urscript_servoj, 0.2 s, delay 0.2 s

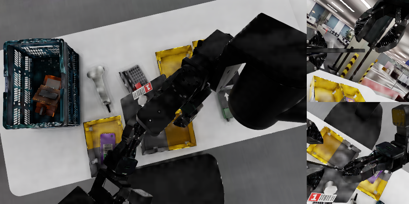R joints -86 -32 88 -103 -15 37 77, 410 -23 311, -21 23 -95, 86 51 -6, 45. L joints -25 55 -77 -107 -15 2 37, 415 59 242, 78 -62 -1, -35 -43 -83, 9. Camera 384 24 853, 11 -2 -99, -25 -97 -1
servoj([-1.4936, -0.5670, 1.5392, -1.7998, -0.2579, 0.6535, 1.3370]) # right
rq_move(136) # right
servoj([-0.4437, 0.9660, -1.3457, -1.8681, -0.2620, 0.0276, 0.6525]) # left
rq_move(231) # left

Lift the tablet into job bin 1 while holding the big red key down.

rq_move(134) # right
servoj([-0.5079, 1.0066, -1.4037, -1.8283, -0.5183, -0.0109, 0.6186]) # left
rq_move(255) # left
